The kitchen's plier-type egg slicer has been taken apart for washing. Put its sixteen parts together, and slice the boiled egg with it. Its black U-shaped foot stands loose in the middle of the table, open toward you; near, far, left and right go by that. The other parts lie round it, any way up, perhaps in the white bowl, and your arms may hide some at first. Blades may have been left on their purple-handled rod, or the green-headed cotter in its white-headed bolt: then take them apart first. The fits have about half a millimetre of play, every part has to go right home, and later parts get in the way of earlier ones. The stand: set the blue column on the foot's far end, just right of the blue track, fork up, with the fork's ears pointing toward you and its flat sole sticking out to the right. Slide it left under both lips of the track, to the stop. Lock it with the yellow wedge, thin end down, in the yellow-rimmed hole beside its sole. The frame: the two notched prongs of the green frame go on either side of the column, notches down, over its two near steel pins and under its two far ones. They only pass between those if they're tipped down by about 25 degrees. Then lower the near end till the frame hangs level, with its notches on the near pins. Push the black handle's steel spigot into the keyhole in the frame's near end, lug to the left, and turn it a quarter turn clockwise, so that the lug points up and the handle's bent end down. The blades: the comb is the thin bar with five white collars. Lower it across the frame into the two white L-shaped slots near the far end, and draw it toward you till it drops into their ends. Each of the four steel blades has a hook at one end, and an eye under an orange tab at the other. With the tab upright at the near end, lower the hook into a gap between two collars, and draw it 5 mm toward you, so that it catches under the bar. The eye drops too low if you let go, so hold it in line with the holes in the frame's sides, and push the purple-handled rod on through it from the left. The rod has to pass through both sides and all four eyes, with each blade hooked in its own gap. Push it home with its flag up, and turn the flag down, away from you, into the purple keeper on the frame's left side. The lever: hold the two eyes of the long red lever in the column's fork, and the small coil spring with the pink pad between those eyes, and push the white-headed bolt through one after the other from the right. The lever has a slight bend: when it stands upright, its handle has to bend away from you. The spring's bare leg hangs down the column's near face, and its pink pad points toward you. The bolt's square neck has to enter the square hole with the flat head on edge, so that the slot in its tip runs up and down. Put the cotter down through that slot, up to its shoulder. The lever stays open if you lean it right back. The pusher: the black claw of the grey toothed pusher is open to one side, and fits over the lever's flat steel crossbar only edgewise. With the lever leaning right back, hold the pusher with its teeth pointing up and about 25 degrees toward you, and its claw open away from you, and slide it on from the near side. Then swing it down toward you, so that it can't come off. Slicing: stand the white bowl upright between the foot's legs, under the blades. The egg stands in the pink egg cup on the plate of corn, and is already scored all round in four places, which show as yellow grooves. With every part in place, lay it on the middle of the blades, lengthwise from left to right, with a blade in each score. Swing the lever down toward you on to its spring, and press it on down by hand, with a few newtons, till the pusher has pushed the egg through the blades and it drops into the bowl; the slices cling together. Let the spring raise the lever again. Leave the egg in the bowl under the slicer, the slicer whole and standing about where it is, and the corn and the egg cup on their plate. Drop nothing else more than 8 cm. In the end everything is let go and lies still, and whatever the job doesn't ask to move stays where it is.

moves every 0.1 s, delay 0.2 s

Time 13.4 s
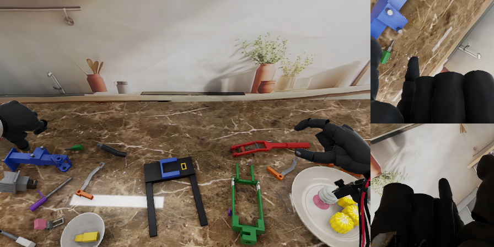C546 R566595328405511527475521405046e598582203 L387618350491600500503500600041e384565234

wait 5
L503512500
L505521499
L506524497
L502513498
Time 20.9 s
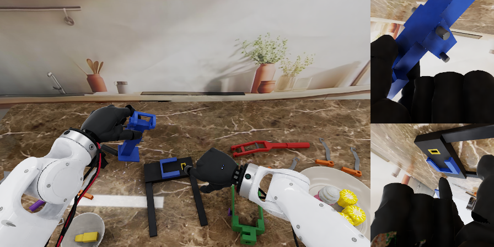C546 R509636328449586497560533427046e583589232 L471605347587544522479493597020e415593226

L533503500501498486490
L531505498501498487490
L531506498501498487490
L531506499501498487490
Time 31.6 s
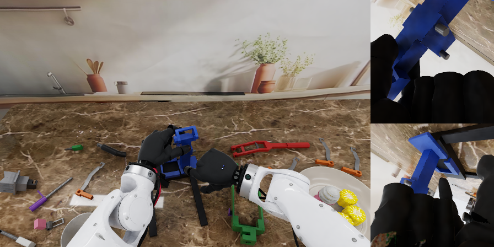C546 R509636328449586497560533427046e584589232 L501618346595507529471501596020e440598225

hold
L497500500
L494500500
L494500500
L495500502
L496500503
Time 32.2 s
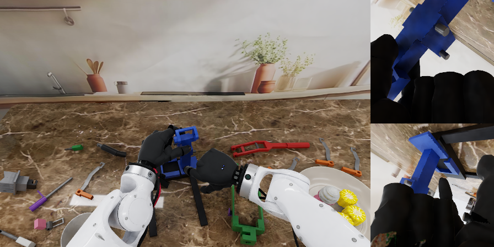C546 R509636328449586497560533427046e584589232 L500618345596507529471501596020e440598225

L495500502500501499490
L494500500500504499490
L492500500500505500490
L491500500500504501490
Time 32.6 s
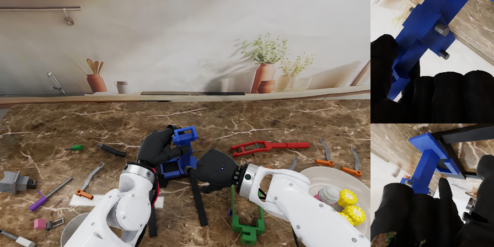C546 R509636328449586497560533427046e584589232 L500618345596507527473501596020e439598226

L491500500500503500490
L491501499500503500490
L493501500
L495501501
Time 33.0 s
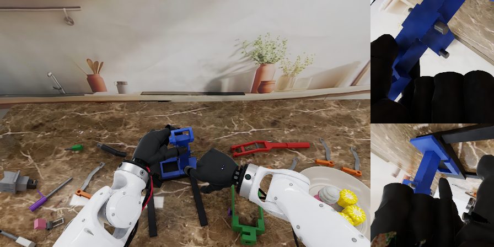C546 R509636328449586497560533427046e584589232 L498618345598506520480501598020e436598227

L496501501
L496501501
L500500500
L500500500
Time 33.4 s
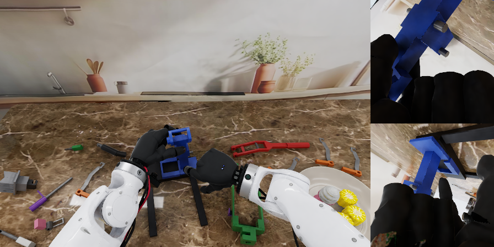C546 R509636328449586497560533427046e584589232 L497618345598507519481501598020e435597227

hold
hold
L503500500500499501490
L506500501500497503490
L508500501499496503490
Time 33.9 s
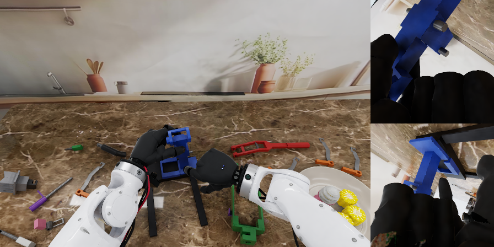C546 R509636328449586497560533427046e584589232 L497618345598507520480501598020e435597227

L509500500499496503490
L510500500500496503490
L511499500500497503490
L508499499
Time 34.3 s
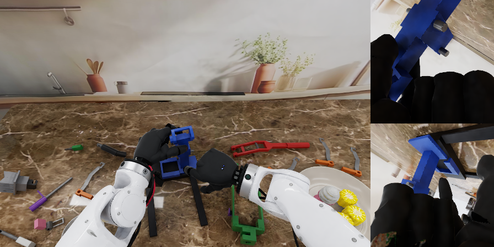C546 R509636328449586497560533427046e584589232 L499618346596512526474500597020e437598226

L505499498
L503499498
L503499498
L503499499
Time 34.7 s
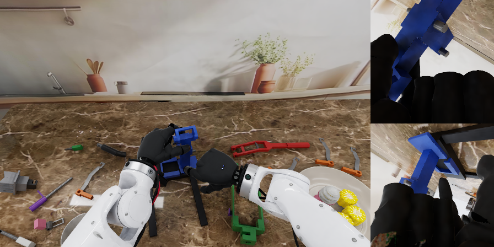C546 R509636328449586497560533427046e584589232 L500618346595514528472500596020e438598226

L502499499
L502499499
L502499499
L502499500
L502499500
L502499500
L502499500
L502499500
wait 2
L500497500500498500490
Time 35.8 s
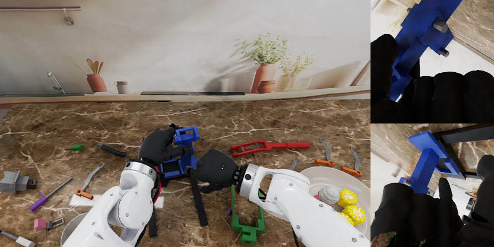C546 R509636328449586497560533427046e584589232 L501618346595514527472500596020e439598226

L500496500
L500498500
L500501500
hold
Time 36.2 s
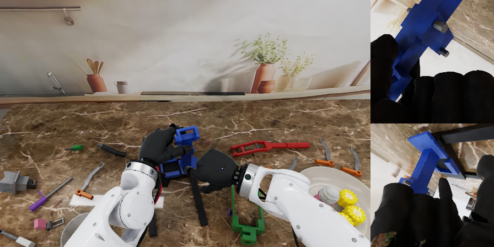C546 R509636328449586497560533427046e584589232 L501617345595515529471500596020e439598225

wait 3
L498499500
L496499500
L495499499
L494499499500499500490
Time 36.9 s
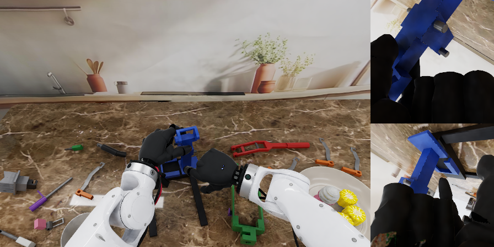C546 R509636328449586497560533427046e584589232 L501618345595514529471500596020e439598225

L496499501
L497499503
L495500503500502500490
L494500501500504500490
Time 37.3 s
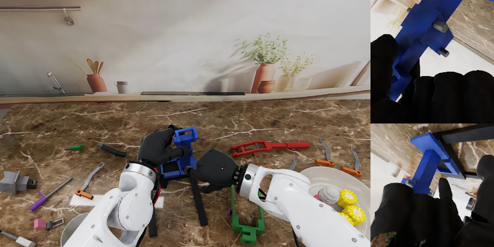C546 R509636328449586497560533427046e584589232 L500618345595515529471500596020e438598225

L492500500500504500490
L492499500500504500490
L491500500500504500490
L490500501500503500490
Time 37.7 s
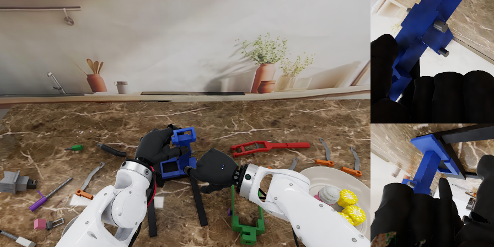C546 R509636328449586497560533427046e584589232 L499618345596514523476500597020e436598226

L492500501
L495500502
L497500501
L497500501
